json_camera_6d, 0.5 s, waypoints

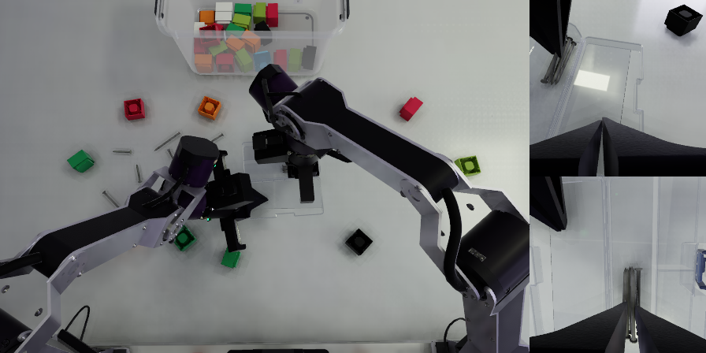R 63 -21 752, 1 25 97, -6 -97 25, 5. L -6 40 750, 69 2 73, 21 95 -22, 0. Camera 751, -2 -24 -97
{"right": {"position": [0.063, -0.021, 0.752], "rotation": [-0.998, 0.064, -0.002, -0.062, -0.967, 0.246], "gripper": 0.005}, "left": {"position": [-0.006, 0.040, 0.750], "rotation": [0.696, -0.305, -0.649, 0.208, 0.952, -0.225], "gripper": 0.000}}

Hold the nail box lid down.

{"right": {"position": [0.066, -0.016, 0.726], "rotation": [-0.993, -0.016, -0.118, -0.015, -0.968, 0.251], "gripper": 0.009}, "left": {"position": [-0.013, 0.039, 0.729], "rotation": [0.708, -0.325, -0.626, 0.218, 0.945, -0.244], "gripper": 0.000}}
